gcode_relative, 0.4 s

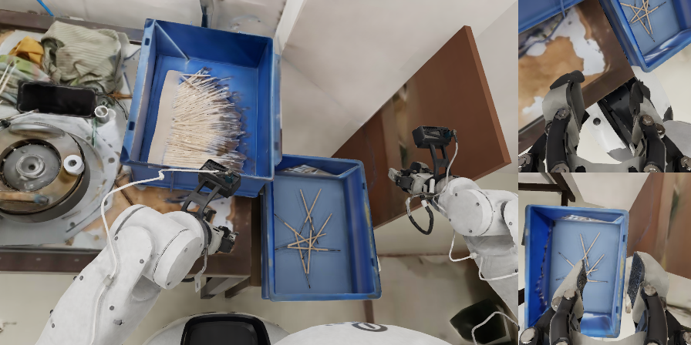R 456 -298 166, 63 5 -78, 8 -100 0, 47. L 307 111 149, 31 -46 -83, -50 -82 27, 46. Camera 132 208 850, 39 -22 -89, -1 -97 24

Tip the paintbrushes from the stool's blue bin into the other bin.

T1 G91 G1 X-2.1 Y-8.3 Z-35.1 A0.0 B3.7 C-0.4 S45.6
T2 G91 G1 X-9.1 Y-52.0 Z-22.0 A0.5 B3.5 C-1.7 S45.7
